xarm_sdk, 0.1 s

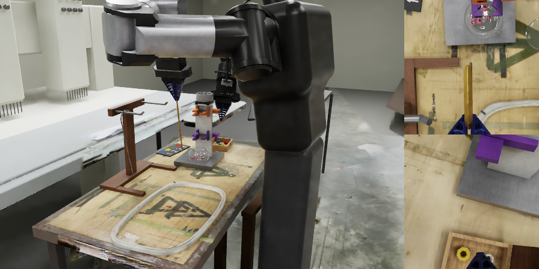R 300 -225 131, -20 58 -79, 89 44 10, 0. L 303 75 268, 4 -33 -94, -99 -15 1, 5. Camera -344 993 497, 49 -82 -30, -86 -52 0
right.set_servo_cartesian([300.3, -225.0, 131.3, 172.9, -37.3, 120.8])
right.set_gripper_position(0)
left.set_servo_cartesian([302.9, 75.3, 268.4, 179.5, -19.6, -81.0])
left.set_gripper_position(41)

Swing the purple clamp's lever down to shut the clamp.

right.set_servo_cartesian([299.1, -221.8, 131.2, 172.5, -39.3, 119.5])
left.set_servo_cartesian([299.4, 61.9, 270.3, 179.6, -18.6, -81.0])
left.set_gripper_position(0)
